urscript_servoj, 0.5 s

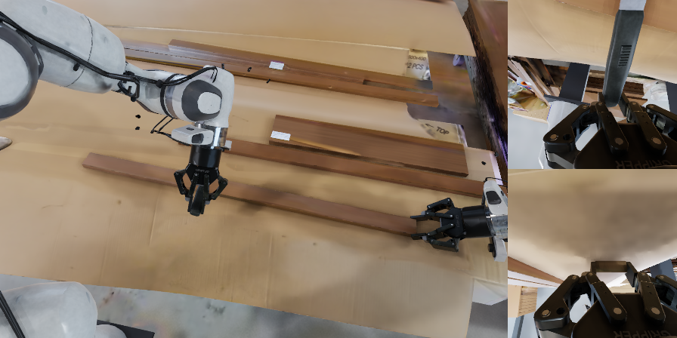R joints 88 -63 -120 -133 -16 138 -110, 447 -359 18, 4 77 -64, -100 5 -1, 49. L joints 24 33 -40 -118 11 100 143, 365 208 78, -69 7 -72, 9 -98 -19, 28. Camera 6 -20 812, 56 12 -82, 20 -98 -1
servoj([1.5423, -1.0934, -2.1030, -2.3139, -0.2757, 2.4155, -1.9165]) # right
rq_move(115) # right
servoj([0.4233, 0.5817, -0.7049, -2.0614, 0.1957, 1.7385, 2.5014]) # left
rq_move(175) # left

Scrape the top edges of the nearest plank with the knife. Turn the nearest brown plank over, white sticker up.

servoj([1.5451, -1.0953, -2.1099, -2.3169, -0.2776, 2.4210, -1.9154]) # right
rq_move(230) # right
servoj([0.4456, 0.5300, -0.5923, -2.0804, 0.3278, 1.6738, 2.5439]) # left
rq_move(255) # left
